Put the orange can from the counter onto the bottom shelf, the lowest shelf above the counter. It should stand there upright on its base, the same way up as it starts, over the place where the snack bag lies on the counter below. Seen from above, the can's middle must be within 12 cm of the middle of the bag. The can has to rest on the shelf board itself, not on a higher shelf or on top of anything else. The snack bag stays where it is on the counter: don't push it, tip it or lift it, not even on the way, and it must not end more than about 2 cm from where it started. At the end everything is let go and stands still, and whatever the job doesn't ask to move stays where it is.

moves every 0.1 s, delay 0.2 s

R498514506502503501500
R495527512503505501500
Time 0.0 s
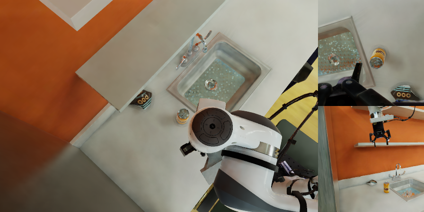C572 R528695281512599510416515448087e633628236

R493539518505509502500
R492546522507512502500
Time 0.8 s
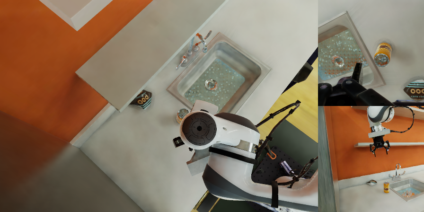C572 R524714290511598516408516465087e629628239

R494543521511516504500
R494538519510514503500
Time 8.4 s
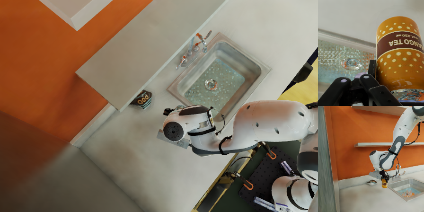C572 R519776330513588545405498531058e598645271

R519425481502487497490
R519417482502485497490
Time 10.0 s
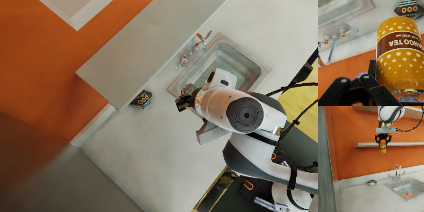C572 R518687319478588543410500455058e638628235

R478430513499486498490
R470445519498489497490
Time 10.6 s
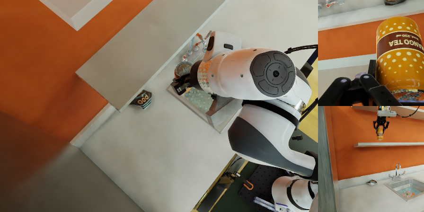C572 R508660324470587539421501438058e631628242

R468491525
R465491528
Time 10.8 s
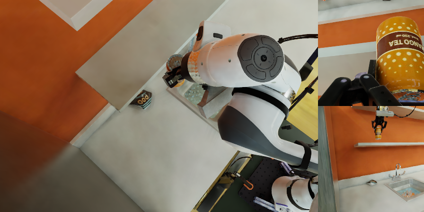C572 R503659327470588537422500437058e626629246

R473492522
R471496525
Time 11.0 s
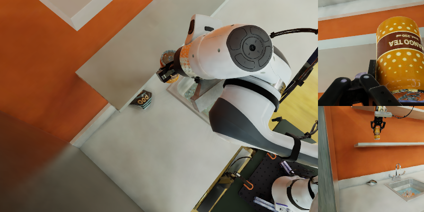C572 R499659331469588536423499437058e621630250

R471499526501502497490
R470500527501502497490
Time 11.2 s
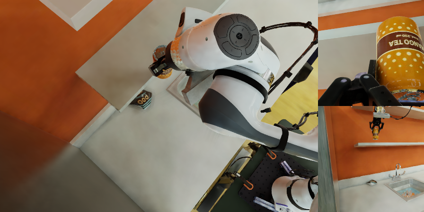C572 R494659334469588535423498436058e617632254

R473500525501502497490
R477499523502502498490
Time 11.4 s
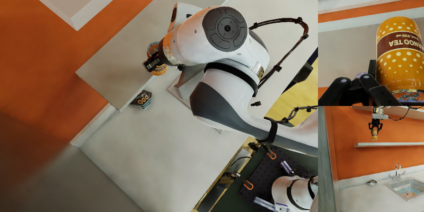C572 R490660337469589535423498436058e612634258

R481498520502502498490
R486496517502502498490
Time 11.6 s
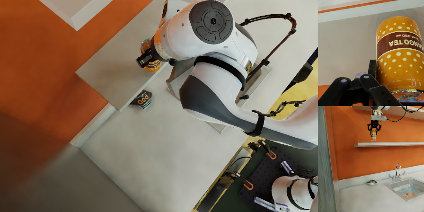C572 R486661340469589534423498436058e607637261

R489495514502503497490
R492495511502503497490
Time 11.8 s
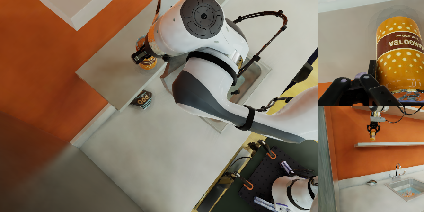C572 R483662343469589534423498436058e604639264

R493495510503502497490
R494496509503502498490
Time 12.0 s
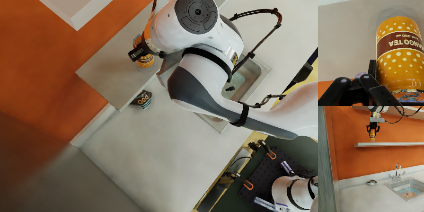C572 R481662344469589534423498436058e601641266

R495496509503502498490
R496496509503503497490
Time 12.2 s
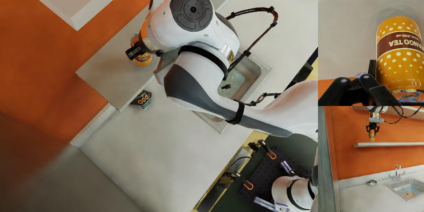C572 R480662345469589534423498436058e600643267

R498496507503503497490
R500495505503503497490
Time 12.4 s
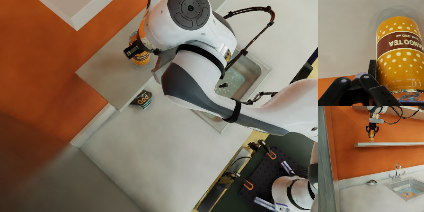C572 R479662346469589534423498436058e598644268

R502495503503503497490
R504494502502503497490
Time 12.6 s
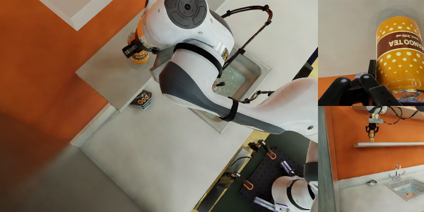C572 R478663347469589534423498436058e597645268

R505494502502503497490
R505494502503503498490
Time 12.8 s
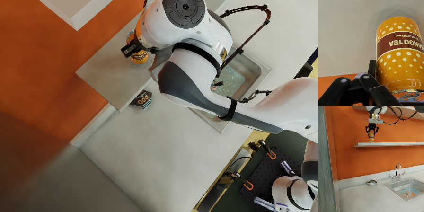C572 R477663347469589534423498436058e596645269

R503496502502502498490
R502498501
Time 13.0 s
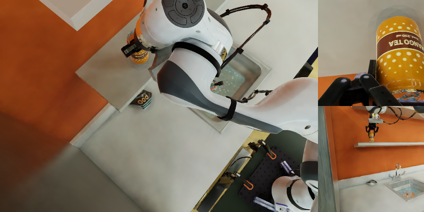C572 R478662347470589535423499436058e596646269

hold
hold
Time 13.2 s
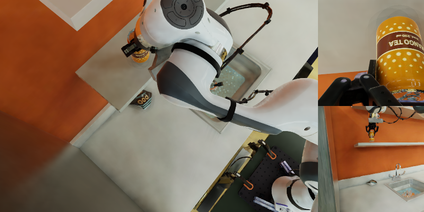C572 R478661347472589536423501437058e595646268

hold
hold
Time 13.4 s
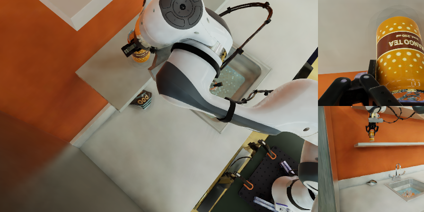C572 R478661347472589536422501437058e595646269

hold
hold
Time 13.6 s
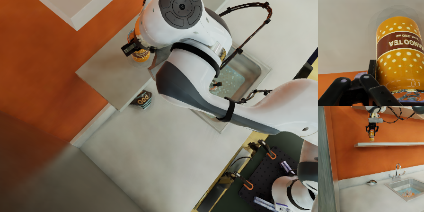C572 R478661348472589536422501437058e595646269

hold
R500503499
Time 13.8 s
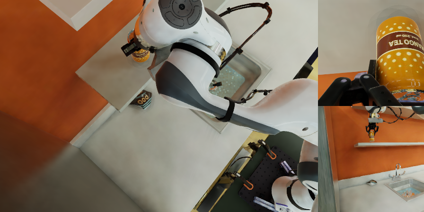C572 R478661348472589536422501438058e595647269

R500506499
R500508499
R500511499
R500512499
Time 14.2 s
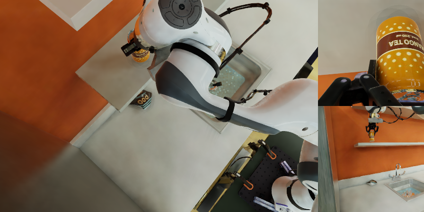C572 R478662347472589536422501438058e595647269

R500511499
R500510500
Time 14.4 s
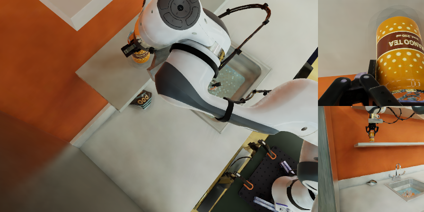C572 R478663347473589536422501438058e595647269

R501510500
R502509500
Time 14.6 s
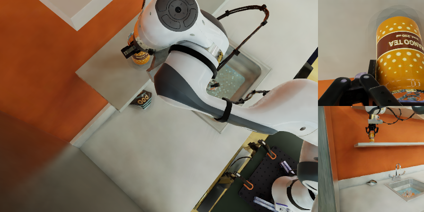C572 R478665347473590536422501438058e595647269

R503509500
R504509500
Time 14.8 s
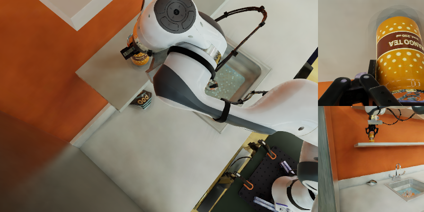C572 R477667347473590535422501438058e595646269

R505509499
R506511499
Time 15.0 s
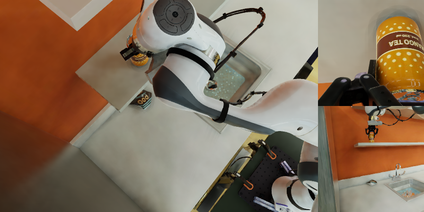C572 R477667347473589536422501438058e595646268

R506514499
R506516499
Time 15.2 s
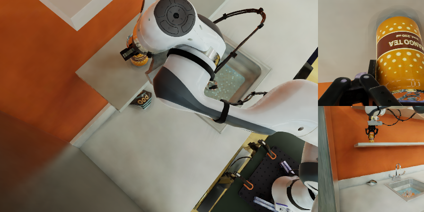C572 R477667347472589536422501438058e596646268

R506519500
R500500500
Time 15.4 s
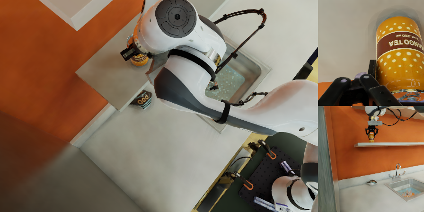C572 R477667347472589537422501438058e596645268

hold
hold
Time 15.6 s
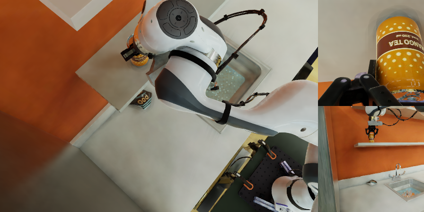C572 R477667347472589537422501438058e597645268

hold
hold
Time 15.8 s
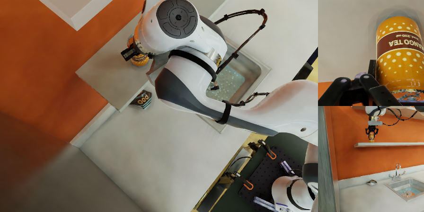C572 R477667347472589537421501438058e596645268

hold
hold
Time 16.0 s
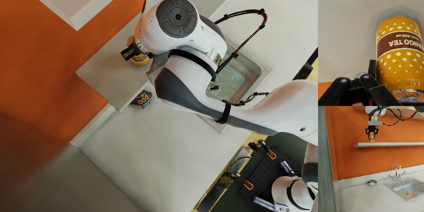C572 R477667348472589537421501438058e596645268

hold
R500500499500500500529
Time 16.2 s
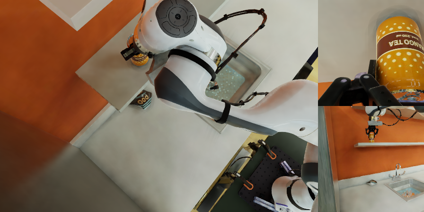C572 R477667348472589537421501438058e596645268

R500500499500500500529
R501500500500500500529
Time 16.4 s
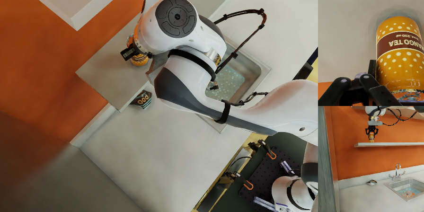C572 R477667347472589537422501438058e596645268

R501502500500500500521
R501504500500500500512
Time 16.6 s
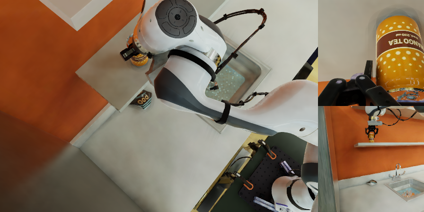C572 R477666347472589537422501438074e596645268

R501504500
R501504500
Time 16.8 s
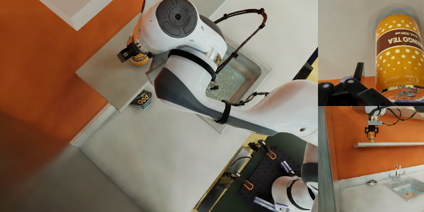C572 R477666347472588537422501438087e596645268

R501504500
R501503500
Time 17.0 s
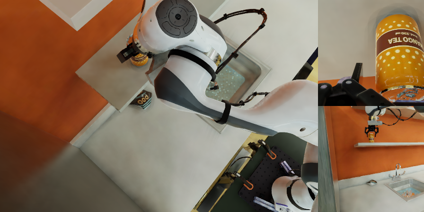C572 R477666347472589537422501438087e596645268

hold
hold
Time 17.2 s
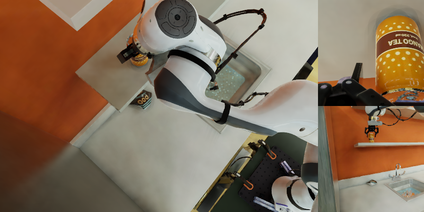C572 R477667347472589537422501438087e596645268

hold
R500498500
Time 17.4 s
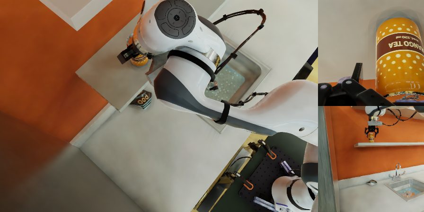C572 R477668347472589536422501438087e596645268

R505485494
R509473489
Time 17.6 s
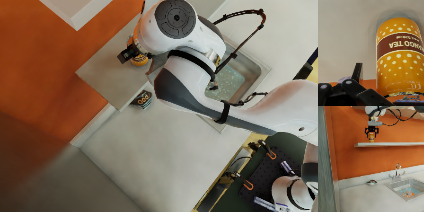C572 R477668348472589537422501438087e596645268

R518455479
R527444470
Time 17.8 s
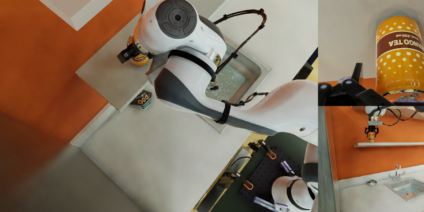C572 R477665347471588537422500438087e597644267

R534442463
R538445460
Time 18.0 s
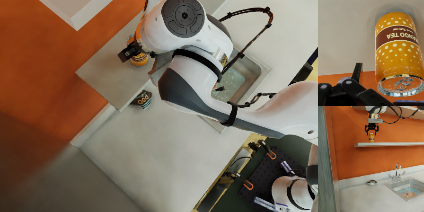C572 R480658344470588538422500438087e599642265

R528465470
R517484481
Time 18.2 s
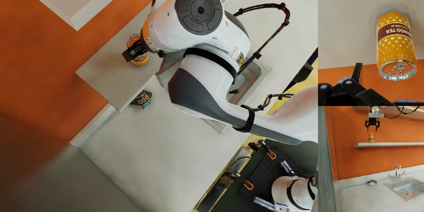C572 R485648338470587538422500438087e602640263

R508500491498500497500
R502508496497500497500
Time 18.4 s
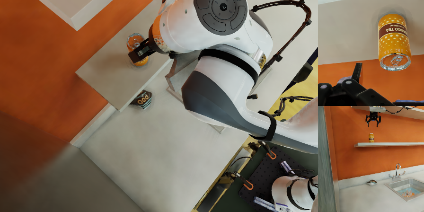C572 R489642335469587539422500438087e605638261

R501508497497500498500
R501506497498500498500
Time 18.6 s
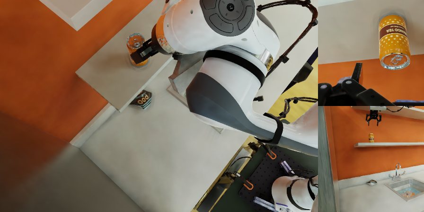C572 R489642334470587538422501438087e605637260

R500503498
R499502498
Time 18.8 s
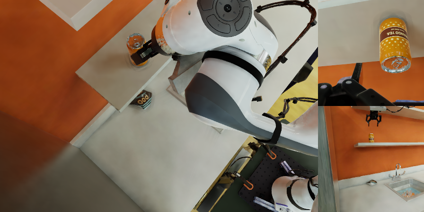C572 R490643334471588538422501438087e605637260

hold
R498499500
